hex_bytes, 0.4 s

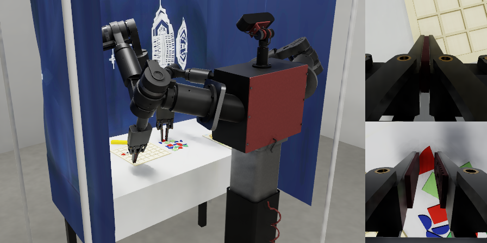R -98 832 2024, -6 99 12, 97 2 26, 16. L -226 827 1751, -22 89 41, 89 1 46, 0. Camera 850, 0 34 94, 100 0 0

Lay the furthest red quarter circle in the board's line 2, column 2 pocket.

8167F58087FC80E7FEDF4800800800800800800FFF
